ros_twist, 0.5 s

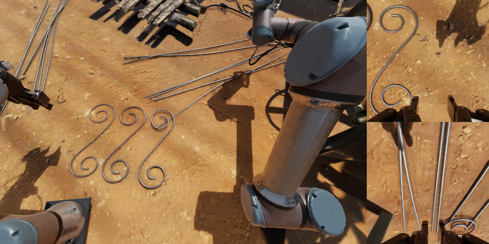R 801 -554 138, 22 -58 -78, 92 38 -3, 17. L 422 492 174, 0 0 -100, 11 99 0, 45. Camera 117 -8 673, 38 -7 -92, -8 -100 4

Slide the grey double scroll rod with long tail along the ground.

right_twist: {linear: {x: 0.132, y: -0.210, z: -0.072}, angular: {x: -0.11, y: -0.08, z: -0.07}}
right_gripper: {position: 0.017}
left_twist: {linear: {x: 0.000, y: 0.000, z: 0.000}, angular: {x: 0.00, y: 0.00, z: 0.00}}
left_gripper: {position: 0.045}
